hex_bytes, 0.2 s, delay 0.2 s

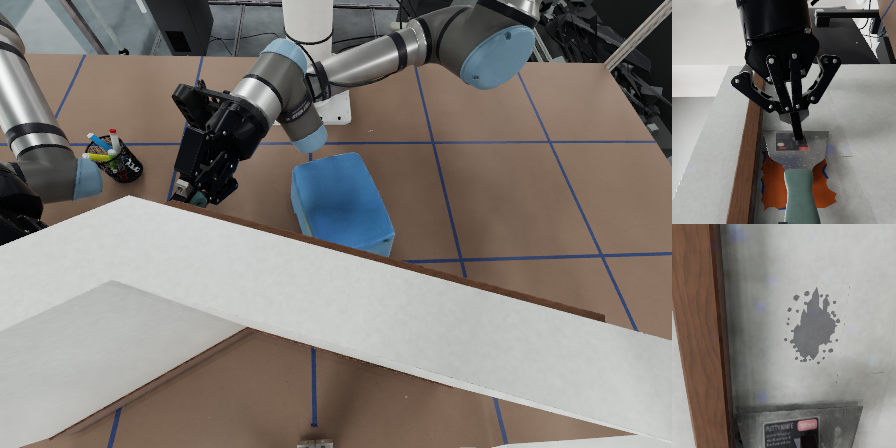R -300 351 81, 76 19 -62, -13 98 14, 0. L -189 345 177, -38 5 -92, 3 100 4, 26. Camera 703, 5 91 42, 100 -5 0

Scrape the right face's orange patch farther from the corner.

800800800800800800FFE8027F87FF800800800FE9
